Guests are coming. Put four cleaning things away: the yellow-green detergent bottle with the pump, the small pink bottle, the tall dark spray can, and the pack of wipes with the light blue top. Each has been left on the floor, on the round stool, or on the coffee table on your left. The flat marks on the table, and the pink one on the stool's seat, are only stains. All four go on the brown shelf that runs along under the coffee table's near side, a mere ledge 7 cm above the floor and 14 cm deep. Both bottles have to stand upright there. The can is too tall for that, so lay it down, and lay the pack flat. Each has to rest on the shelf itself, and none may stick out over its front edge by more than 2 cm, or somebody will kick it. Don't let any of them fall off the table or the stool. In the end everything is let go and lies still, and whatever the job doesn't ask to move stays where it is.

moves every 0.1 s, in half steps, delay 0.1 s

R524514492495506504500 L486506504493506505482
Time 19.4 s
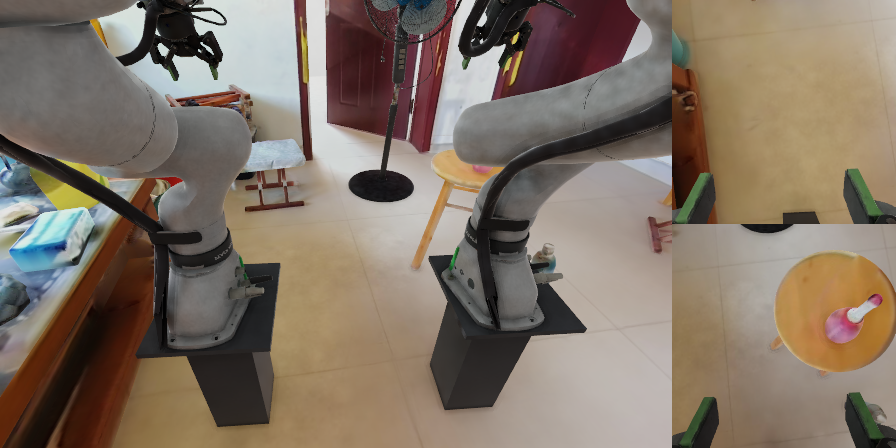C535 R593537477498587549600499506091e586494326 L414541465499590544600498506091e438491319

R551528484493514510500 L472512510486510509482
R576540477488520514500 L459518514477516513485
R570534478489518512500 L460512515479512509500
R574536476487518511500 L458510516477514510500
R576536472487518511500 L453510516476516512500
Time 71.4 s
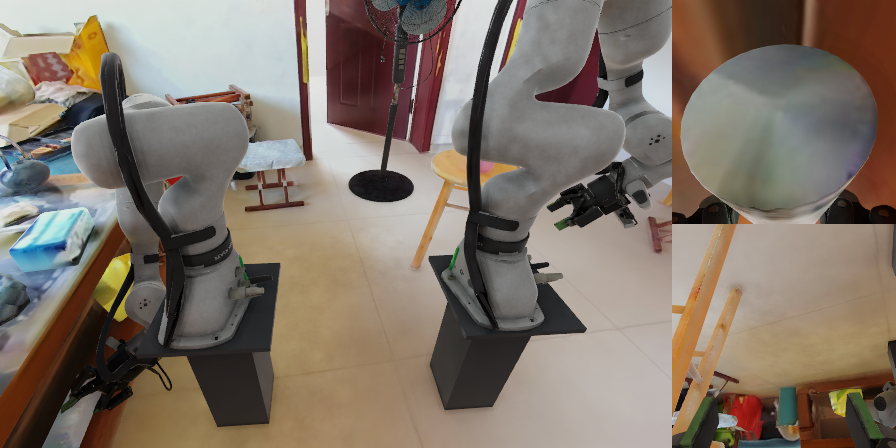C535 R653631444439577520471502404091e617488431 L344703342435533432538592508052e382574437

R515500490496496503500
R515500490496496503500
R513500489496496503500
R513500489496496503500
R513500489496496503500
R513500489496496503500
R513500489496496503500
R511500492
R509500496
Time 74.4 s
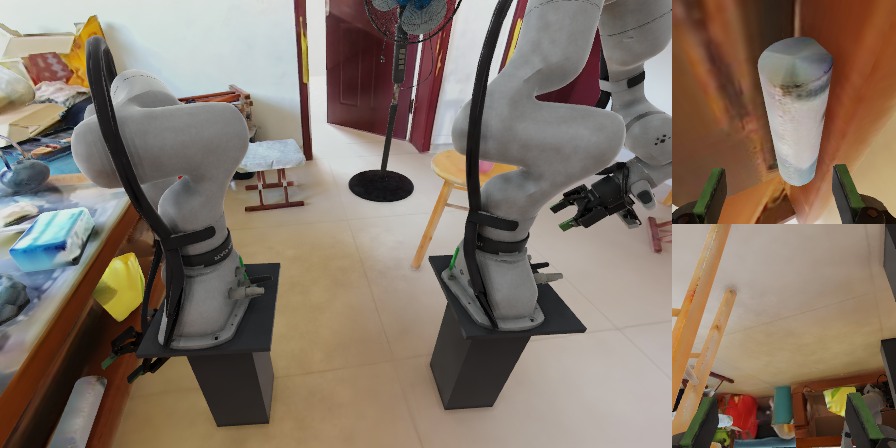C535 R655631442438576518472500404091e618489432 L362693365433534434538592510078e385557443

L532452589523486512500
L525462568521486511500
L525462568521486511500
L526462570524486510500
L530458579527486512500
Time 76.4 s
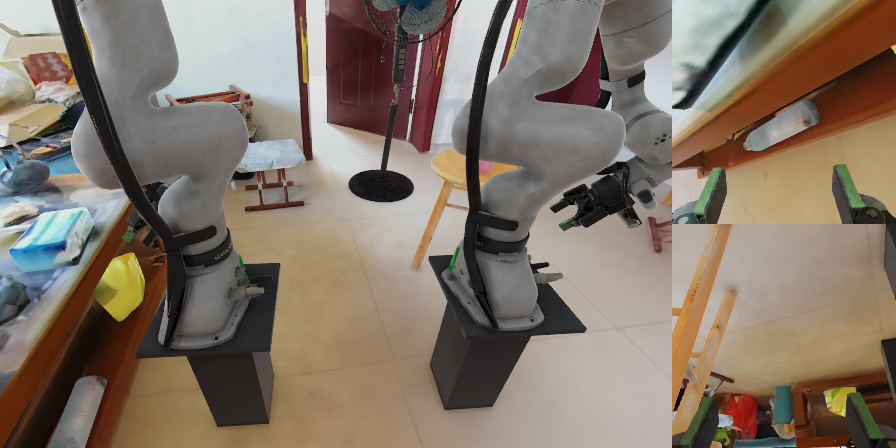C535 R655631443438576518472500404091e618489432 L366626416448562441499568573078e412477409

L458344541556474496500
L445352532560474493500
L425374513565474489500
L412392499567476485500
L408418490562478485500
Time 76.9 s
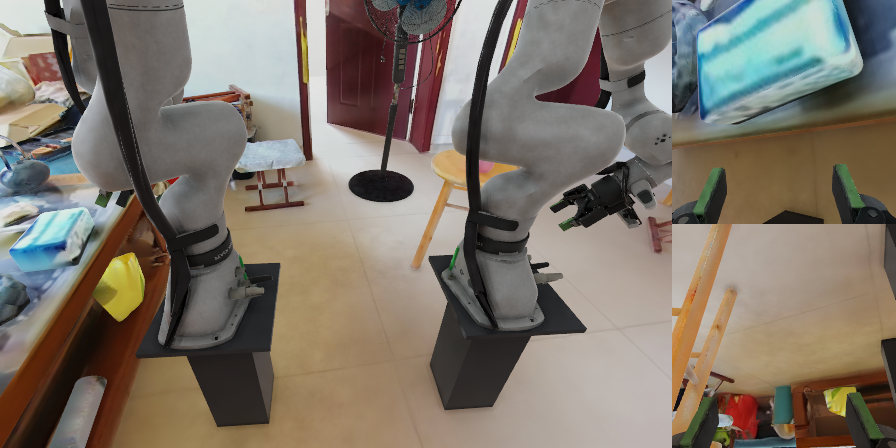C535 R655631443438576518472500404091e618489432 L358604418459577451489549586078e430467383

L407438487559480486500
L418456493550484490500
L415466494547484489500
L412470494544486489500
L406468493543486491500
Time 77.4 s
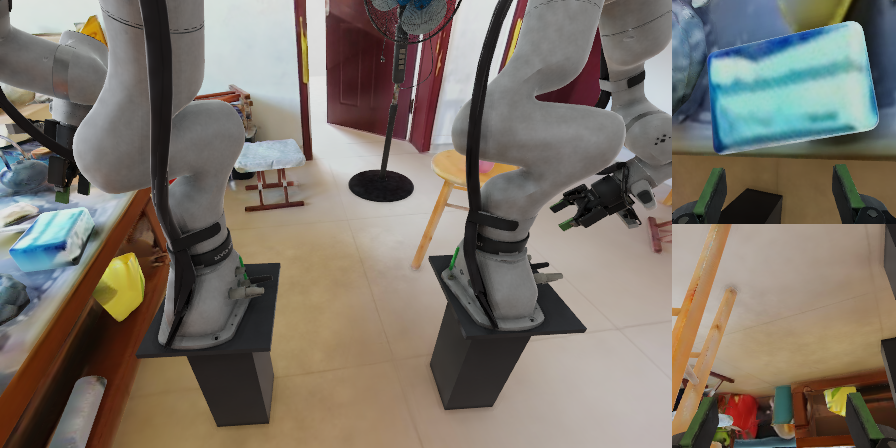C535 R655631442438576518472500404091e618489432 L346596411473592470483526595078e437467369

L416468501533488497500
L418468502528490499500
L423470505524490501500
L423472505524490501500
L424474503521490502500
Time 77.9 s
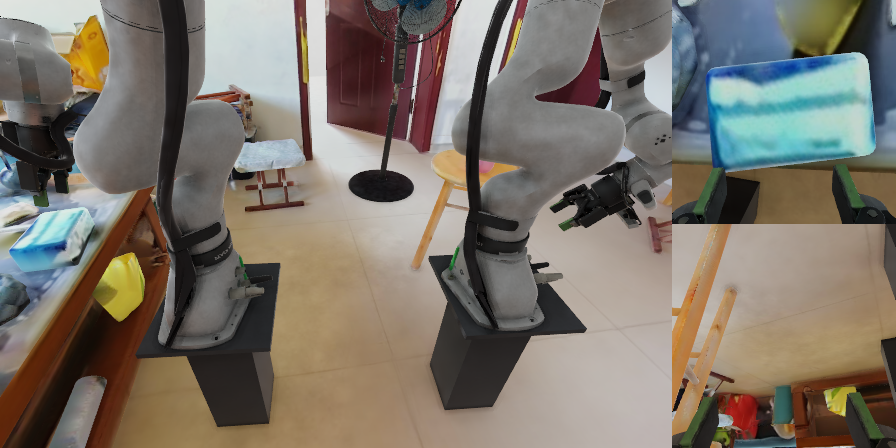C535 R655631442438576518472500404091e618489432 L338594407482597484479512597078e435467366

L426476504519490503500
L429476506517492502500
L430476508516492504500
L432476509516492504500
L432476509513492505500
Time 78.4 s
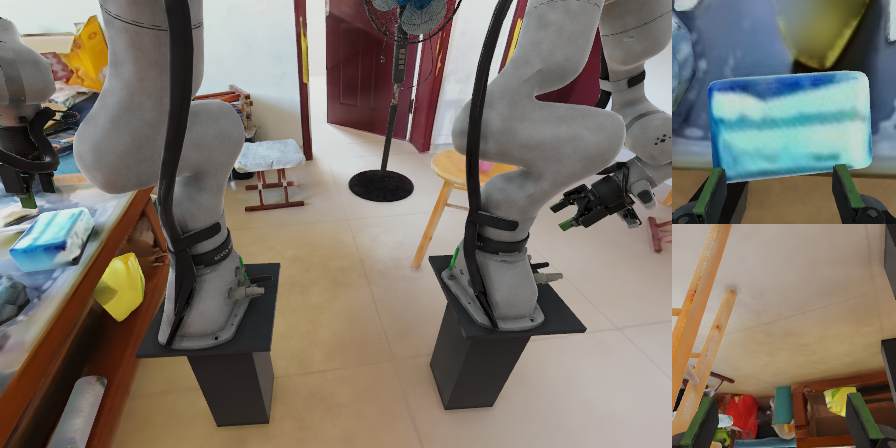C535 R655631442438576518472500404091e618489432 L334593405485598490477506597078e434467365

L436476509513492505500
L440478511511494506500
L444478511510494507500
L448480513507494508500
L450478514507494508500
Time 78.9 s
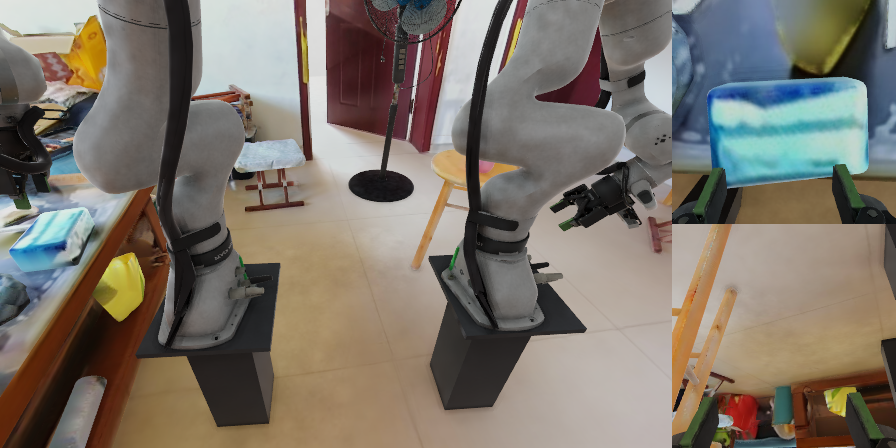C535 R655631442438577518472500404091e618489432 L332593404487599493476504597078e432467366

L450478514507494508500
L450478514507494508500
L448478513507494508500
L448478513507494508500
L456482511505494507500
L463486510505496507500
L469488508506496506500
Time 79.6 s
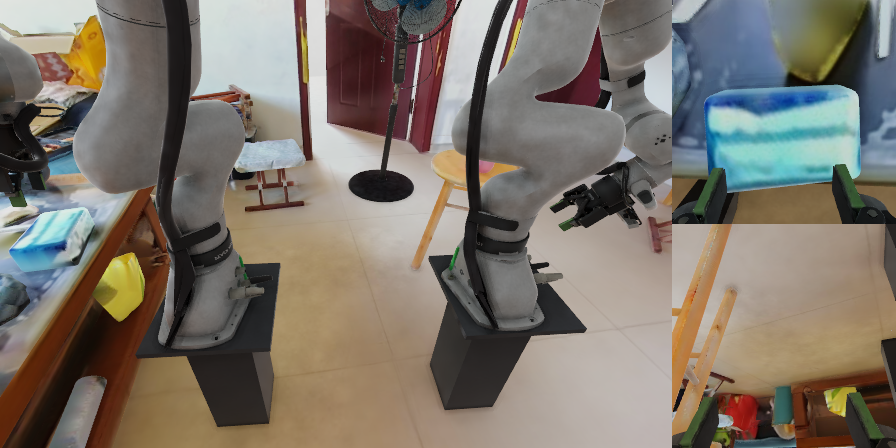C535 R655631442438577518472500404091e618489432 L330592405486599494475503597078e431467366

L469488508504496505500
L469488506504496505500
L469488506504496505500
L469488506504496505500
L469486506504496505500
L469486508504496505500
L469486508504496505500
L469486506504496505500
L469488506504496505500
L469488506504496505500
L469488506504496505500
L469488506504496505500
L469486506504496505500
L474488507504498505500
L482492504
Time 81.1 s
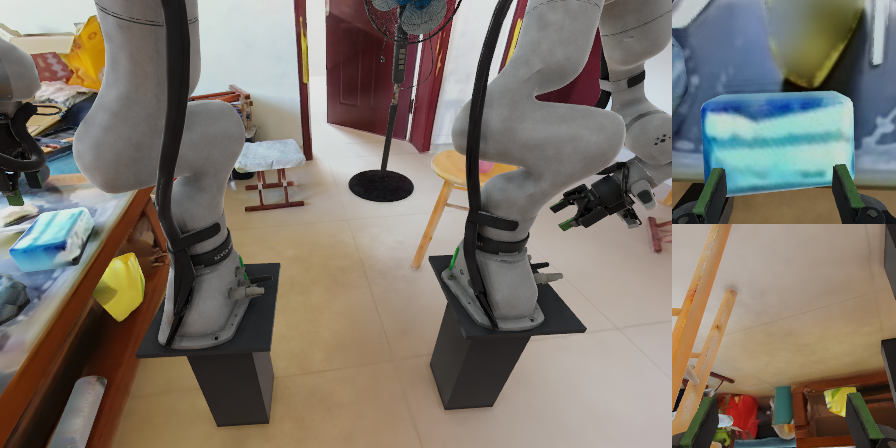C535 R655631442438577518472500404091e618489432 L328591405485599495474501596078e431467366

L489496503
L492498503
L492498503
L492498503
L494498503
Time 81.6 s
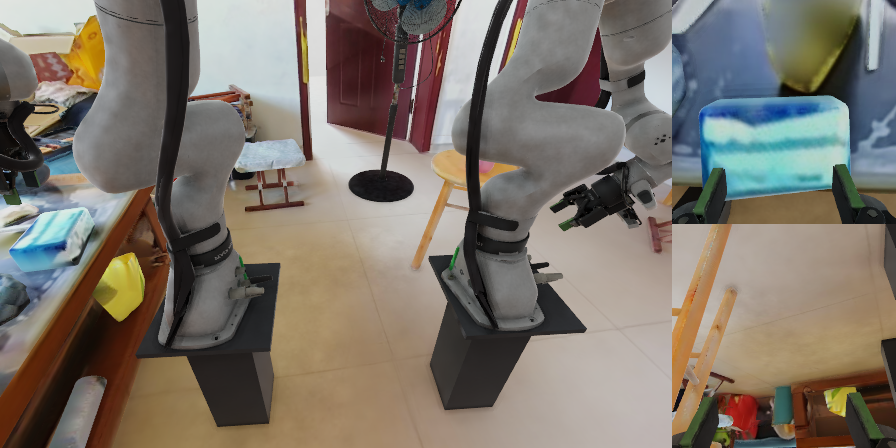C535 R655631442438577518472500404091e618489432 L327591406484599495474500596078e430467367

L495498502
L473514490503496495513
L450530478505492487513
L438538472505492482511
L426548465504490480500
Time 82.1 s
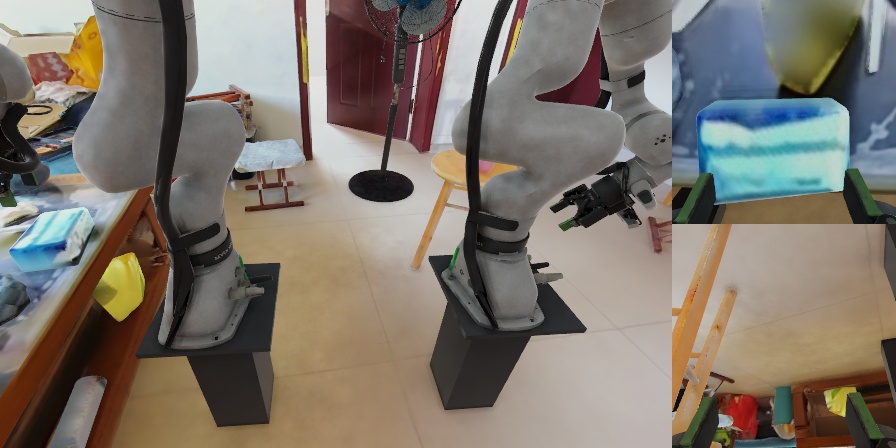C535 R655631442438577518472500404091e618489432 L325592404488599498472498596091e426467369

L420554467503490477500
L427552471501492478500
L437564474499494477500
L447578476499496477500
L462568482499496481500
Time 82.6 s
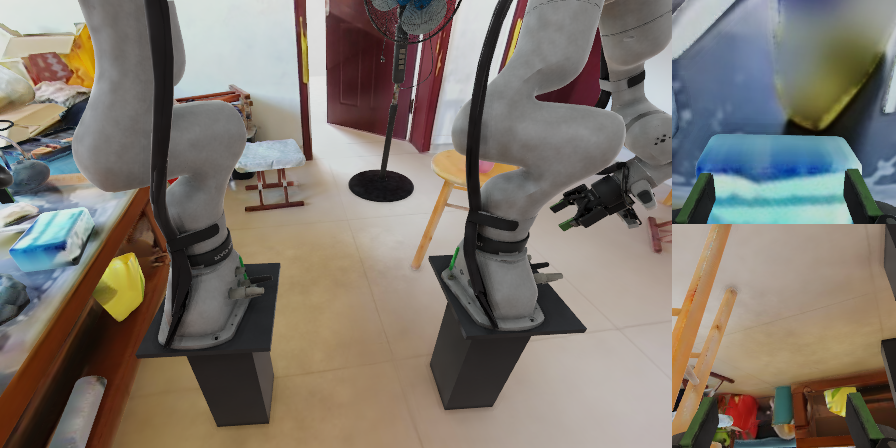C535 R655631442438577518472500404091e618489432 L313602399500600504466497594091e410470382

L476578485499498484500
L489584490499498486500
L498566495501500489500
L512562499501498489500
L520558504502498492500
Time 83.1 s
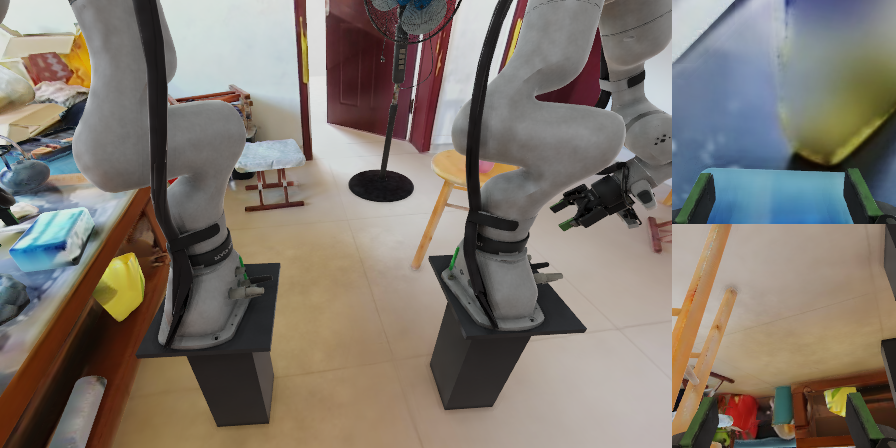C535 R655631442438577518472500404091e618489432 L311615398508600503465500594091e398476394

L535542507503492495500
L545526508502488496500
L556512505503480499500
L563502504502470501500
L571494508504466502500
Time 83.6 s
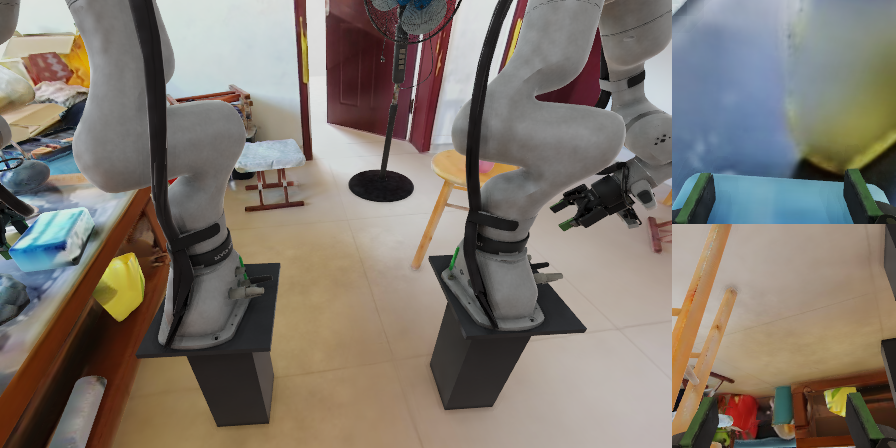C535 R655631442438577518472500404091e618489432 L317623398512599503459502591091e396477396

L573490511504466502500
L560486511504474500500
L558486510504478500500
L553486507504480502500
L549488506502482501500
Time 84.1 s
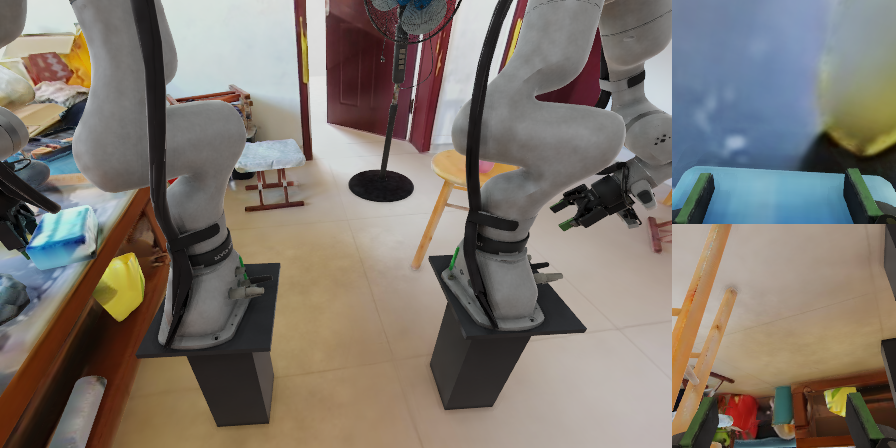C535 R655631442438577518472500404091e618489432 L325623399511599506447501584091e400474393

L540490505502486501500
L538488504502488501500
L535490503501488503500
L535490503501488503500
L537490504499488502500
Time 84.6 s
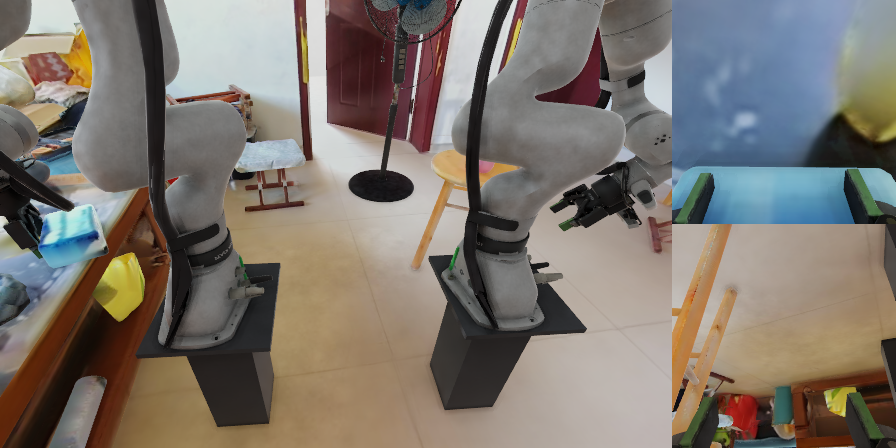C535 R655631442438577518472500404091e618489432 L329623400510599507441500581091e403473391

L537488504500488500500
L532488503500492500500
L526488502502494501500
L521488500
L516490499
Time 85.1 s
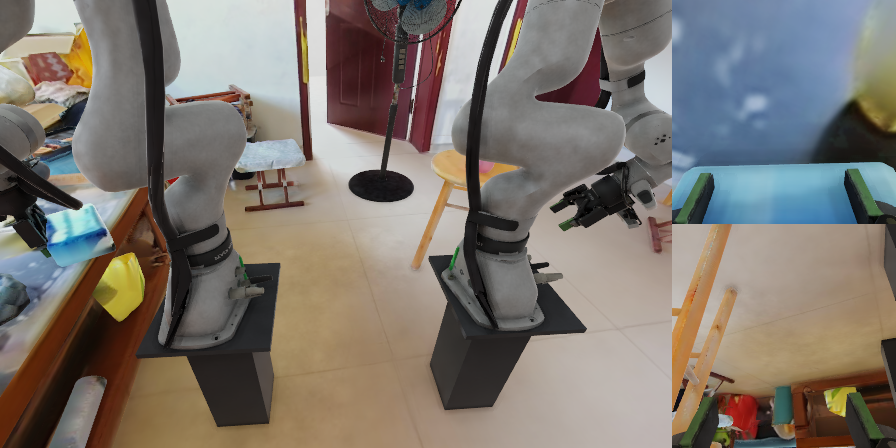C535 R655631442438577518472500404091e618489432 L332623401510599507439500579091e404472390

L516490499
L513490500
L513490500
L513490500
L513490500
L513490500
L513490500
L511492501
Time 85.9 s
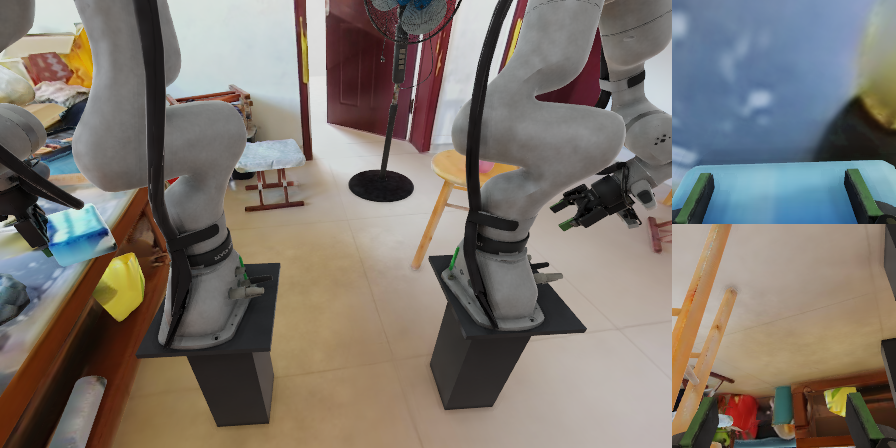C535 R655631442438577518472500404091e618489432 L333622400510599508438500579091e405472389

L506496501
hold
hold
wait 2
L489474487496500500500
L479448480495502502500
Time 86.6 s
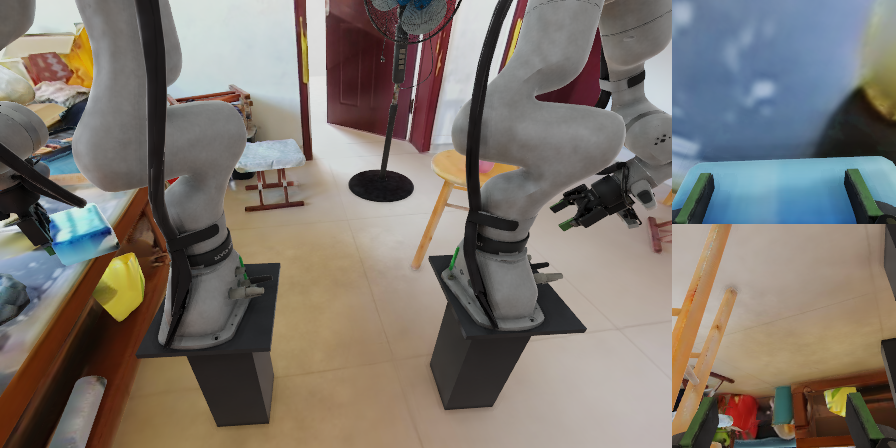C535 R655631442438577518472500404091e618489432 L334621400510599507438500578091e408470386

L481420481484512501500
L486400488473520499500
L494394499464524499500
L502396505461526502500
L513408514459528501500
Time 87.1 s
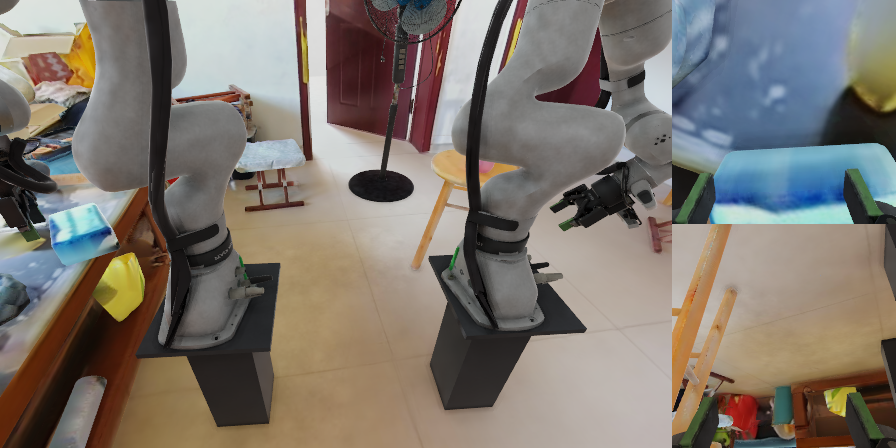C535 R655631442438577518472500404091e618489432 L332608397508599492446511584091e414468379

L523420517454530501500
L533438522453530500500
L542450527453530500500
L553464533453530500500
L561472534452530502500
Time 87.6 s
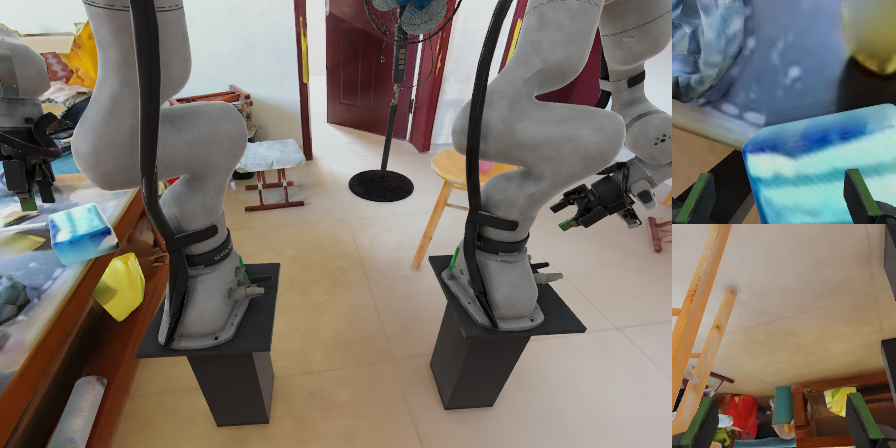C535 R655631442438577518472500404091e618489432 L338596402500592462465536586091e422467376

L568478538450530501500
L572484538450530501500
L572486538450530501500
L571488537450530501500
L568492538450530501500
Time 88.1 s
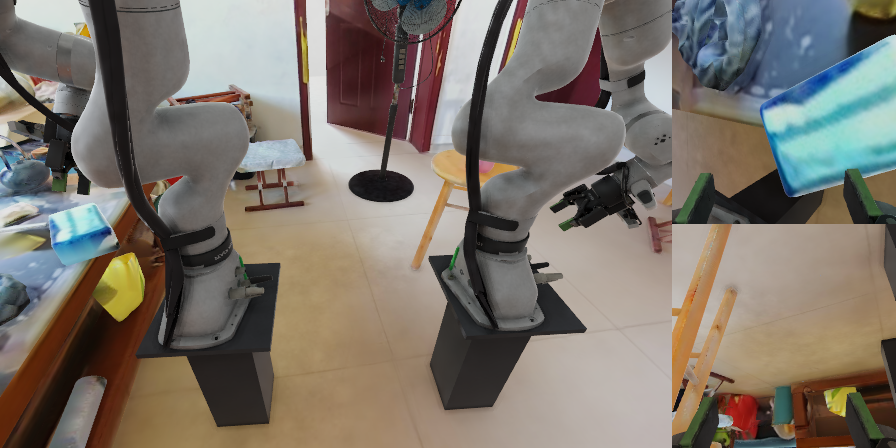C535 R655631442438577518472500404091e618489432 L352592410488578438480559578091e424467381

L567492540448530500500
L563498540447532501500
L556504539447532501500
L547514539445530501500
L539524537445530501500
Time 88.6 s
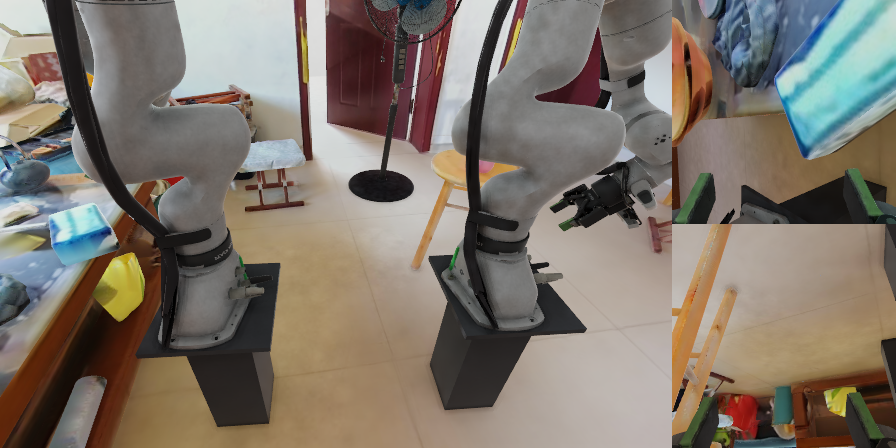C535 R655631442438577518472500404091e618489432 L365591415472558423493578562091e423469392

L529540531445530501500
L522552527445530501500
L513568523443528501500
L507578517443528501500
L501588514443528501500
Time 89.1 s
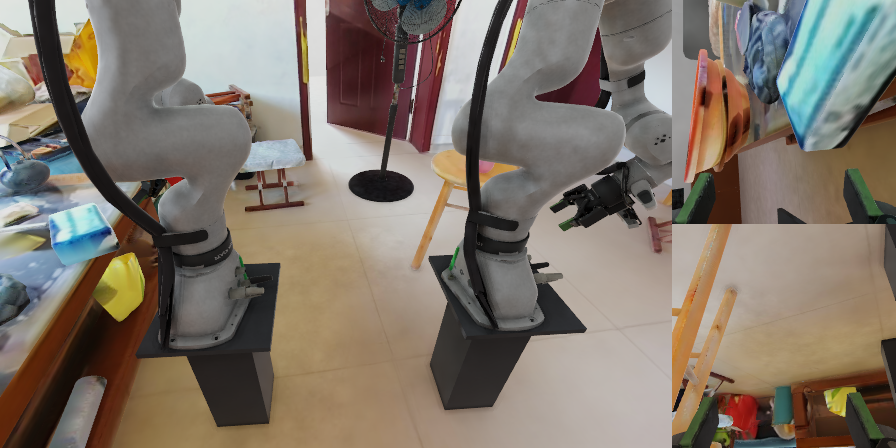C535 R655631442438577518472500404091e618489432 L369599418454534418501593538091e420476412

L499594511443528501500
L487592495446526503500
L476588481449524502500
L469564465463516501500
L463542455473506499500e484564557
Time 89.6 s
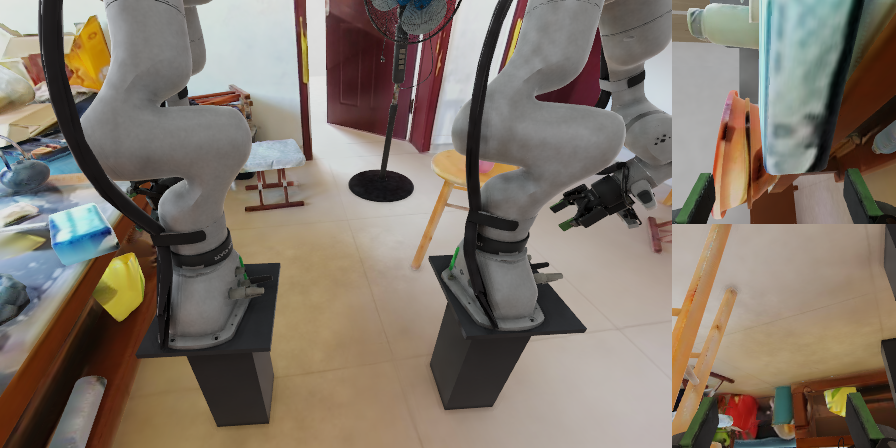C535 R655631442438577518472500404091e618489432 L366614415438511422504599511091e417490433

L471520469484500501500e490538531
L472510472489498499500
L476510474495498497500
L479512471496498495500
L489512474496498495500
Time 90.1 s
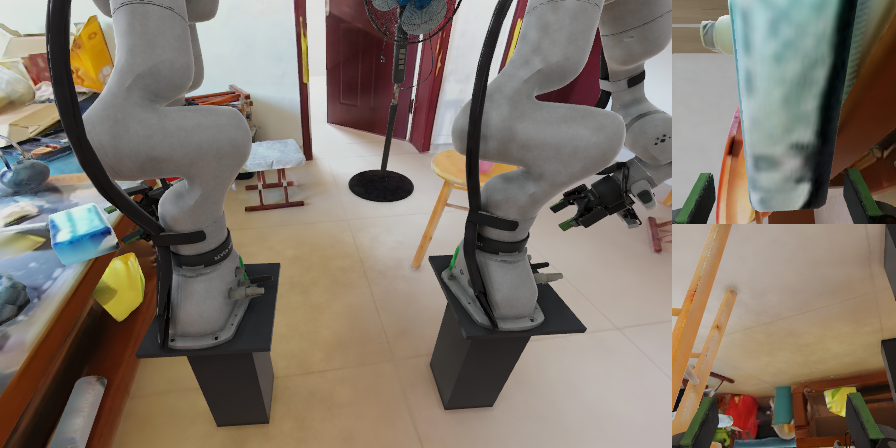C535 R655631442438577518472500404091e618489432 L359615410437506422501600506091e414495437

L492512473496498495500
L493512474496498495500
L493512474497498494500
L492512473497496494500
L492512473497496494500
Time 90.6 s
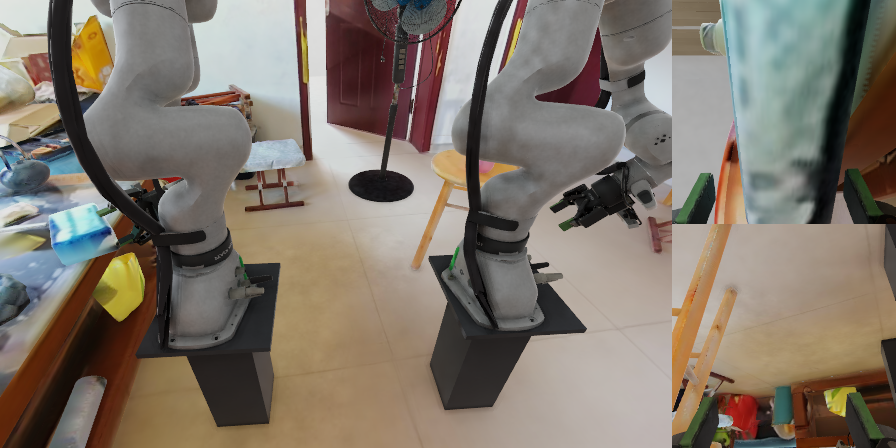C535 R655631442438577518472500404091e618489432 L357616407437505423501600506091e413495437

L492512473497496494500
L492512476497496494500
L497510480497496494500
L501510485497496494500
L504510488497496494500
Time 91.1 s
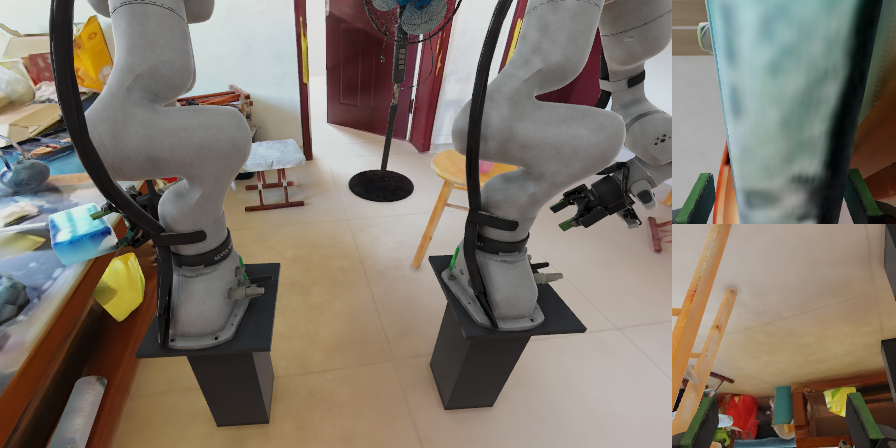C535 R655631442438577518472500404091e618489432 L355616404437505423501600505091e412495437

L503510490496496495500
L503510490496496495500
L503510490496496495500
L503510490496496495500
L503510490496496495500
L505510491496496495500
L504508493496498495500
L504508497
L504506500
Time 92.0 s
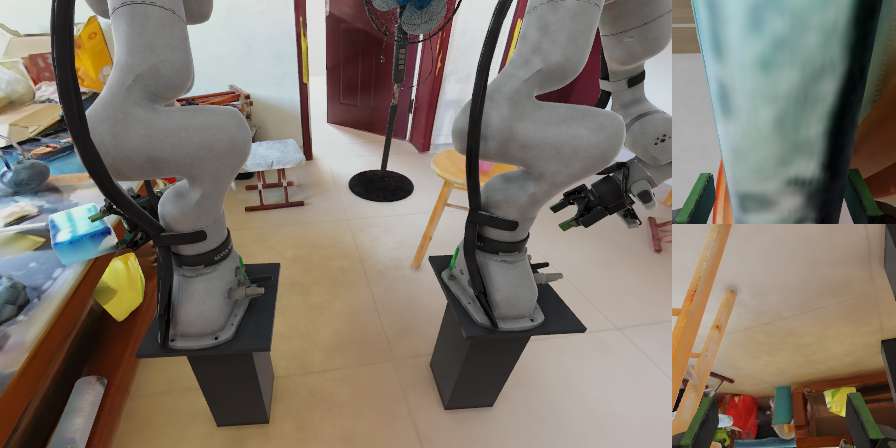C535 R655631442438577518472500404091e618489432 L355617403438505422502600505091e412496437

L504504502
L503504504
L504504505
L504504505
L503504504
L503504504
L503504504
L503504504
L503504504
L503502504
L503502504
L503502504
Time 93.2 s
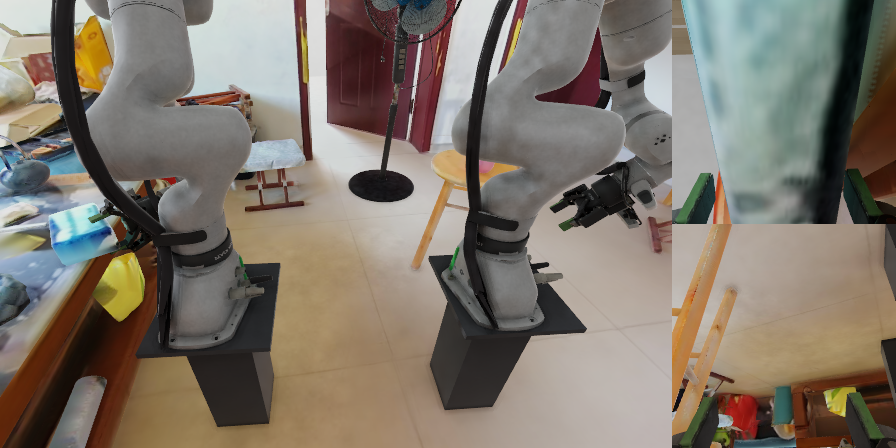C535 R655631442438577518472500404091e618489432 L355617402438505422503600504091e411496437

L503502504
L503502504501498498460
L503502504501498498460
L504502502500498500460
L502500501500498500460
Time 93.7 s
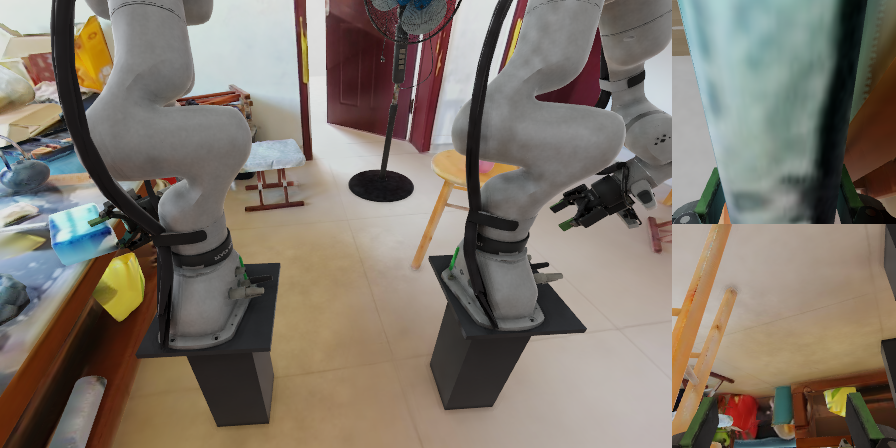C535 R655631442438577518472500404091e618489432 L355617403438505422504600504071e411496437

L502498501500498500460
L500494500499498502460
L500492500499498502460
L500492500499498502460
L500492500
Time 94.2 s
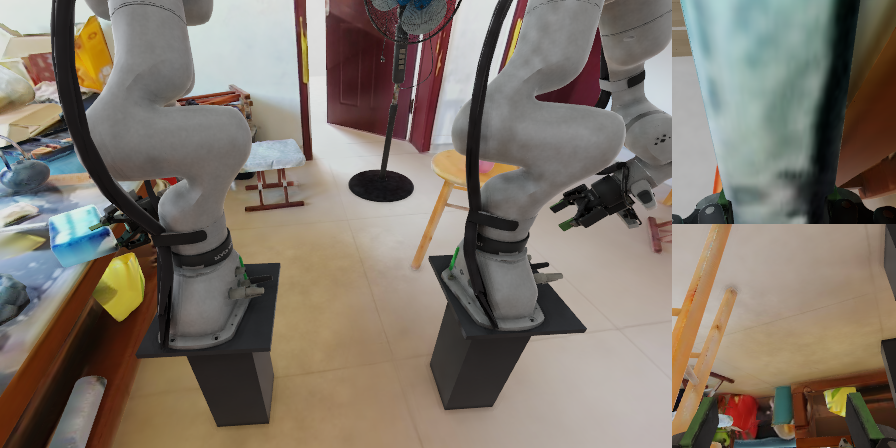C535 R655631442438577518472500404091e618489432 L355618403438506422505600504056e411496437

L500492500
L500492500
L500492500
L500492500
L503492499
L503492499
L503492499
L503492499
L503492499
L503492499
L503476499
L500462500
